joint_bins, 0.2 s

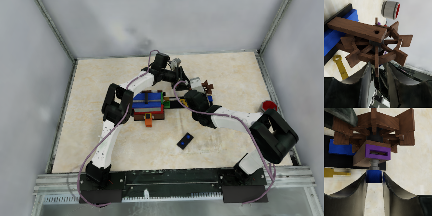R joints 41 87 44 2 44 4, 348 -165 107, 86 -18 -47, 1 -93 38, 24. L joints -30 140 114 -14 54 -57, 418 -114 125, -2 -93 -37, 1 -37 93, 24. Camera -194 7 963, 51 2 -86, -2 -100 -4

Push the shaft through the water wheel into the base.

127 128 125 134 128 126 38 128 128 128 128 128 128 68
